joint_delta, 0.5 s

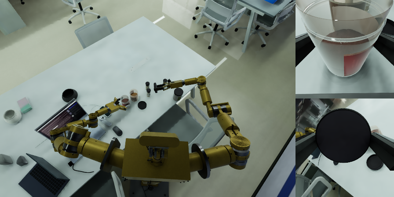R joints -37 76 85 -34 85 88 -48, 544 13 286, -9 96 -28, 73 -12 -68, 83. L joints 74 43 -33 -92 18 15 -66, 531 266 55, 65 -57 -51, -66 -75 0, 89. Camera -179 43 1423, 48 2 -88, 5 -100 1

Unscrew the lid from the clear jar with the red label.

R499500502500502500506459 L506495496490500503498502
